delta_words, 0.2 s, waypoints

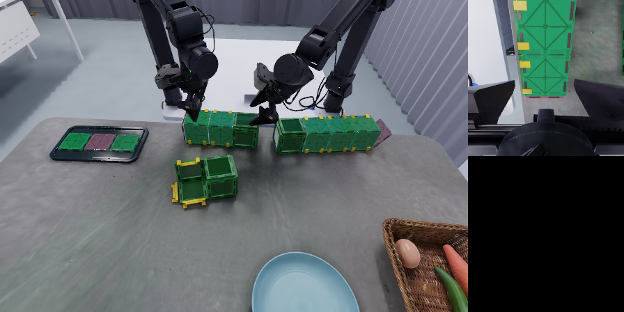R -106 445 610, 0 100 0, -8 0 -100, 87. L 62 447 599, -67 74 6, -8 0 -100, 86. Camera 560, 1 73 69, 100 -1 0

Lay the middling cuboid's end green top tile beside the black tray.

R right 1 down 12 away 1 tipaway 0 open 1 L left 6 down 22 ccw 1 open 2
